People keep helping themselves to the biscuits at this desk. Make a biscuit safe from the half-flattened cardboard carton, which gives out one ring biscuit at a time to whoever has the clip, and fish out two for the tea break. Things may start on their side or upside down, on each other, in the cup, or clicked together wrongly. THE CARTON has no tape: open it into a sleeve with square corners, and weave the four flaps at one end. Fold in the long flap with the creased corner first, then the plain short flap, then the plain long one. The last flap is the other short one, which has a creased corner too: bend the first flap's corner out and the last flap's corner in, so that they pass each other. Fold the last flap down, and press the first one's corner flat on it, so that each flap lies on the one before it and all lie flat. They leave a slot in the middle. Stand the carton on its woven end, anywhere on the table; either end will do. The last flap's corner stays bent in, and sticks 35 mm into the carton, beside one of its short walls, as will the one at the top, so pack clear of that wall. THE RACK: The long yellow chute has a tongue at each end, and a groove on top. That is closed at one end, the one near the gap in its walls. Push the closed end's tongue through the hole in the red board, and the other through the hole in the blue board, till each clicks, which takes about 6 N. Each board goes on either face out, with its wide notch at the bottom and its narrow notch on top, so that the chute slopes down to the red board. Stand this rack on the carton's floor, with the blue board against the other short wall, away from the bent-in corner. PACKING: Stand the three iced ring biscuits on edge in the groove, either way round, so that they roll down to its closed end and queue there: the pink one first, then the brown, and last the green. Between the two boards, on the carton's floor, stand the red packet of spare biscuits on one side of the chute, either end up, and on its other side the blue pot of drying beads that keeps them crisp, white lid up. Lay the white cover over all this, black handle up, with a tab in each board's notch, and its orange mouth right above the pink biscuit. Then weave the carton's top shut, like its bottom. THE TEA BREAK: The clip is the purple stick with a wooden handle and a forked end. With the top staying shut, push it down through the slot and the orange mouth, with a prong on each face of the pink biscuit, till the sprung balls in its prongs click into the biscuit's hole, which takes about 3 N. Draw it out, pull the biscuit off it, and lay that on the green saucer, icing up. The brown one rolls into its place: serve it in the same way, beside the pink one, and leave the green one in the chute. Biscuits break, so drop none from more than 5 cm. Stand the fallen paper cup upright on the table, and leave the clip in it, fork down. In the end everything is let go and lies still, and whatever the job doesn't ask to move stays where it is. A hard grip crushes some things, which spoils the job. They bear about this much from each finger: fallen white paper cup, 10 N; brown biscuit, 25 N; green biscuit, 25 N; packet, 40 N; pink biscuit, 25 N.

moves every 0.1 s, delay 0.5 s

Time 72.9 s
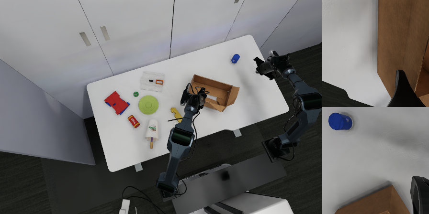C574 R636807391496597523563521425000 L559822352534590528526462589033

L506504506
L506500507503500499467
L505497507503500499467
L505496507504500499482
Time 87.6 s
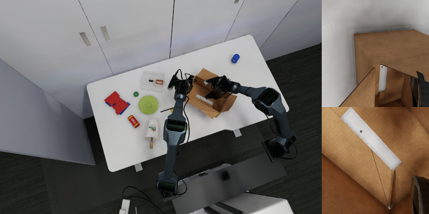C574 R582843363504600503593495536000 L541828373526592528541463583000

R505498487504475493500
R506498488503476493500
R506498489503476493500
R507498491502483496500 L498497506
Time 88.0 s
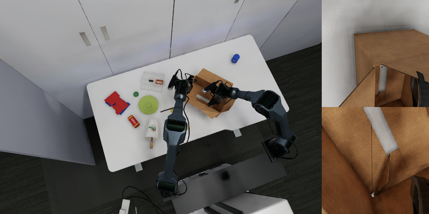C574 R585843357512599508579485559000 L541828373526592528541463583000

R507499494502490498500 L497496511
R506499496502496500500 L497495512
R502499498 L497497508
L495500505
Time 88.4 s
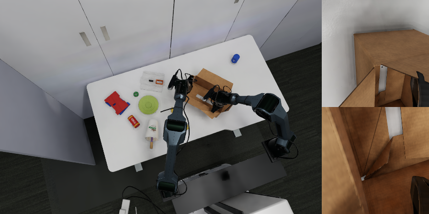C574 R588843352518597514559477578000 L541828373526592528541463583000

L493502505
L491503506
L490504506
L490504506
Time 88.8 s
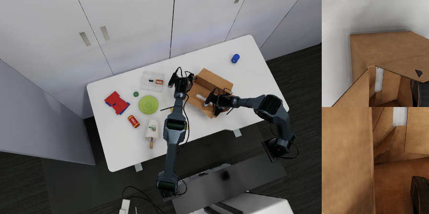C574 R590843350518597518549475584000 L542826376527592528541462583000

L491503505
L494502504
L495500502
L496500502
